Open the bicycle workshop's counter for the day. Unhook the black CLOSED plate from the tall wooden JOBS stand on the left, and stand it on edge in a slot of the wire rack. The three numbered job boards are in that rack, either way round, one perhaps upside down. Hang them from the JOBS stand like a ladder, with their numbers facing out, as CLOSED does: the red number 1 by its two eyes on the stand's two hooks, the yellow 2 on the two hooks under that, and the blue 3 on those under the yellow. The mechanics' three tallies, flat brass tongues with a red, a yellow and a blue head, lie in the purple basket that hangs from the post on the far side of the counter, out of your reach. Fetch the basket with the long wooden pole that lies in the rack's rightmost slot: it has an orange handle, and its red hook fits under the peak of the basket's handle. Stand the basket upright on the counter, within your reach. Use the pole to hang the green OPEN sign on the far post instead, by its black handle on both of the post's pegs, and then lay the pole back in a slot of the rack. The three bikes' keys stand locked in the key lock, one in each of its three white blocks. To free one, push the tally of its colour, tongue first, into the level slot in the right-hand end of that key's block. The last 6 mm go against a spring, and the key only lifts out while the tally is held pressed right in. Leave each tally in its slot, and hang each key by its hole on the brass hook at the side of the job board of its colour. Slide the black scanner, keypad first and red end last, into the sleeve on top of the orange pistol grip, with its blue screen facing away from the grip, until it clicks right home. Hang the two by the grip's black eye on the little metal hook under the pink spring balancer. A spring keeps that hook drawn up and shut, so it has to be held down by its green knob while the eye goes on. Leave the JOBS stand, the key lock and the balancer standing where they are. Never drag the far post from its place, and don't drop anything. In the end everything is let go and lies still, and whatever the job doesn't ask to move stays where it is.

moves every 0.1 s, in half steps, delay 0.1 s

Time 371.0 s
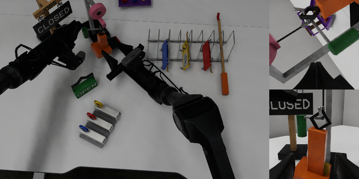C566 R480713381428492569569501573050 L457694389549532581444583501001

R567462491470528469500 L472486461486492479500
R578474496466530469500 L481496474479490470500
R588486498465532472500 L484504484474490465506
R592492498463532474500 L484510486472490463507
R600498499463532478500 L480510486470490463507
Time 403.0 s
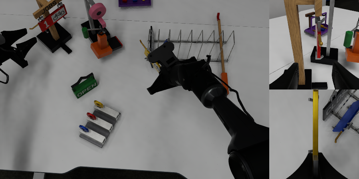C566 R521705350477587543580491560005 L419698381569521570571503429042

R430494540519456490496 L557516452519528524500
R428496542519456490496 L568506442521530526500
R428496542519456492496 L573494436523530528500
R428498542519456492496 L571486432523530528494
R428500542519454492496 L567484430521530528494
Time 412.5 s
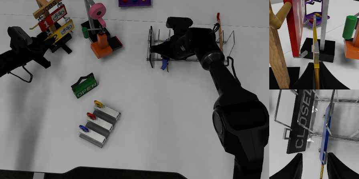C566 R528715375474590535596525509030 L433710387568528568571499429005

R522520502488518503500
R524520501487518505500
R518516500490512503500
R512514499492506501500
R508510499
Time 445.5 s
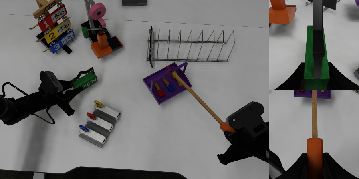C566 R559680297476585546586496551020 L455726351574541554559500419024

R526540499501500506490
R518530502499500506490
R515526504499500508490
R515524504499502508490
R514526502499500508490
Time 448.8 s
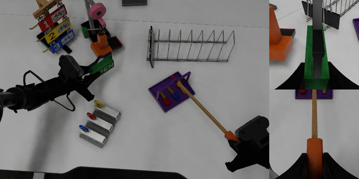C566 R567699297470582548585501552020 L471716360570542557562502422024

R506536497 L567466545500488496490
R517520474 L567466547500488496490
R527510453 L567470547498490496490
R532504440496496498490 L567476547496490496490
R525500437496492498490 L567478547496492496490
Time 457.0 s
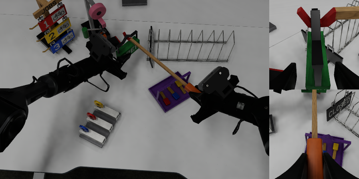C566 R541688329449568553572500569020 L492707373566540563569500428050

hold
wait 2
L480492482
L460480466
L450474451
L446472448
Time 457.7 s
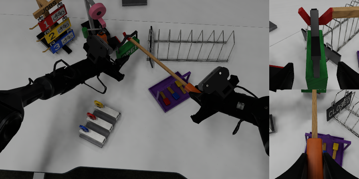C566 R541688328449568553572500569020 L489706371566540563569500428054

L465484441494502503500
L483496437490504503500
R501472510500502496490 L498508428483502506500
R504446516499502492490 L507520417475502509500
R503434526497506490490 L508528411471500511500
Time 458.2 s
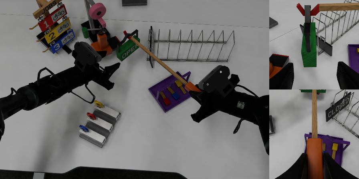C566 R541686330450568553573500568020 L484701360566543562569498428054

R501440530497506490490 L504532409471500511500
R493464545493514493490 L496532410473498513500
R486486558491520493490 L492532410473496515500
R482498570491526495490 L484530411475494515500
R481498581496530496490 L480530412476492517500
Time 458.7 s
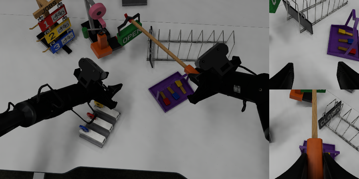C566 R538675337456572554577499564020 L485704343562557554570491429054

R481508585500528498490 L472530412478492517500
R481518587502526498490 L466530413480490516500
R483528586502522498490 L459530416482490518500
R485532586500520496490 L455528420484488518500
R483532586502518498490 L448528425484484518500
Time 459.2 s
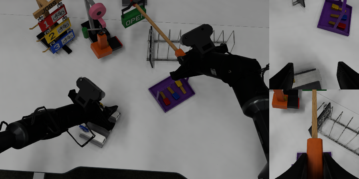C566 R533679351466575556587502550020 L480708327554569549574489433054

R481530587504516498490 L444526428486484518500
R477532585506516497490 L436526431488482517500
R475532583506514497490 L432526433490480517500
R482520560508510497490 L449520455493484513500
R484518554508508497490 L450518465499486512500
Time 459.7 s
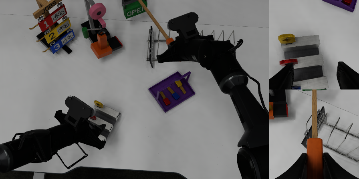C566 R528687365472577557592504540020 L471710313542577548581491442054

R484518552508508497490 L450514469501488512500
R482518552510508499490 L446514468501488510500
R486512540510506497490 L457512478501492510500
R490506537510504497490 L462512484501492508496
R492500539510502497490 L464510486501492508500
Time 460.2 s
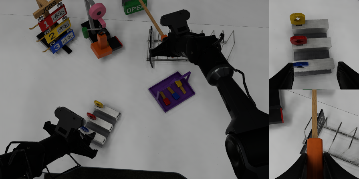C566 R525693372475578558594504535020 L464711308536578551585495448053

R492498539510502497490 L464510486501492508500
R494500535510500495490 L464512488501492510500
R493502531508500495490 L467512490501492508500
R493502529508500495490 L467510490501492508500
R493502529506500495490 L467510490501492508500
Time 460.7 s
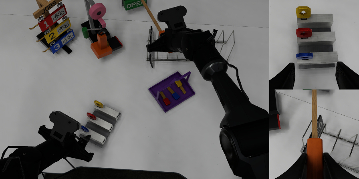C566 R524694376477577559594503533020 L460711306534578552587496450051

R495502525506500495490 L469510489503494508500
R496500519506500495490 L475510493501494506500
R498498514506500495490 L479510496501496506500
R499496512506498497490 L484508498501498506500
R499496512508498497490 L486508498
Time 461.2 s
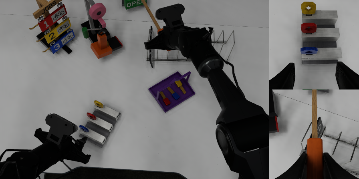C566 R523695379478578559595503532020 L458712305532578554588497452051

R499496510508498497490 L486508498
R499496512508498497490 L486508498
R499498510506498497490 L488506497
R499498508 L492504499
R498500504 L496502500
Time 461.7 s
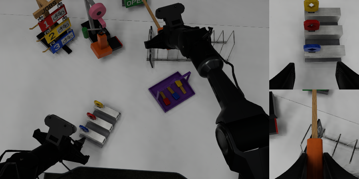C566 R523695379478577560595502532020 L457712304530579554588499453051

hold
R498496502
hold
hold
hold
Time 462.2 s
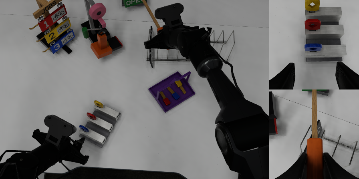C566 R523695380478576561595501533020 L456713304529579554588500453051

hold
hold
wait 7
R486500504500508500490
R470498505500514500490
R456500507500520502490
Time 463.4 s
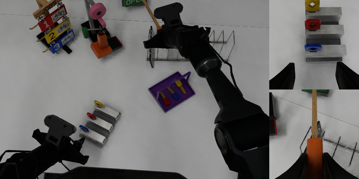C566 R522694381479576562595500532020 L456713304529579554588500453051

R454502505498522502490
R456506505496522502490
R460506506496524500490
R462506506496524500490
R462504506496526500490
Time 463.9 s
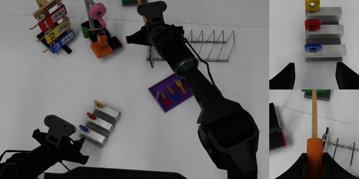C566 R511694383487575565598501519020 L456713304529579554588500453051

R480504502498518500490
R496504500498512500490
R508506499498506498490
R510504499
R512504499
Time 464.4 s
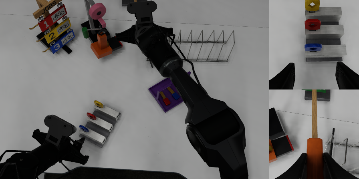C566 R506694383492575565599501511020 L456713304529579554588500453051

R512504499
R512504517
R510504533
R506504540
R506506540
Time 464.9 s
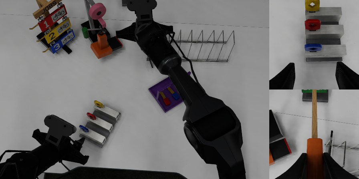C566 R507694386493575566600501510020 L456713304529579554588500453051

R505516526
R502524514
R500530504
R498530502
R498544504
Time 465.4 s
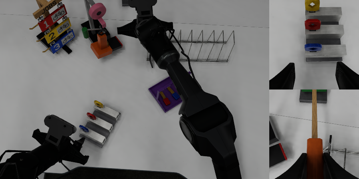C566 R507698390494576565600500509020 L456713304529579554588500453051

R498562504
R502554502
R504542498
R506526495
R506516495
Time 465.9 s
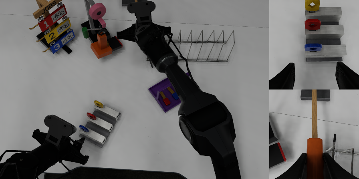C566 R506704391493575566599501510020 L456713304529579554588500453051

R506516495
R506516495
R505514469
R504510441
R504504423
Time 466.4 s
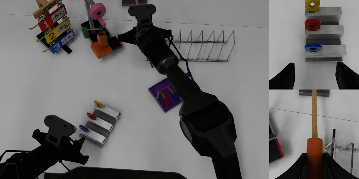C566 R508707389494576564600500509020 L456713304529579554588500453051

R497492418
R491486416504498500490
R489480421506500497490
R505472431508500495490
R521470437508502495490
